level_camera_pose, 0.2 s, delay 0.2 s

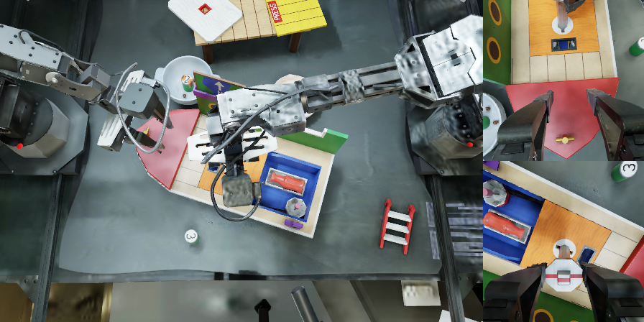R -10 689 218, 1 100 -1, -99 1 -11, 38. L -147 680 264, 62 76 -21, -32 0 -95, 35. Camera 825, 1 95 30, 100 -1 0
R497672305501600499401501489038 L463670316562576479468500405035

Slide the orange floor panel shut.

R497673305500600500450500413026
